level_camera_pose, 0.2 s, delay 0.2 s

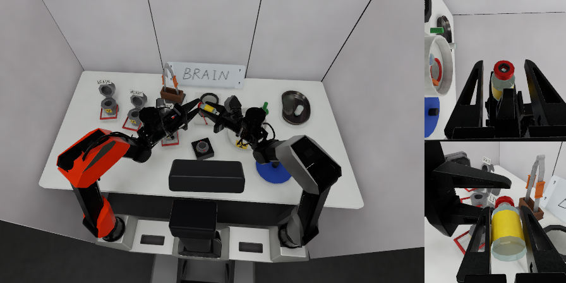R -1 662 484, -85 0 53, 53 0 85, 28. L -36 662 491, 73 -1 68, -1 -100 -1, 40. Camera 899, 2 88 48, 100 -2 0
R500665371415500553553500585028 L491665373573499568499400499040

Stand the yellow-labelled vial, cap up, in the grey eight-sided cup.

R500665371415500553553500585000 L493666375573499569500400499039
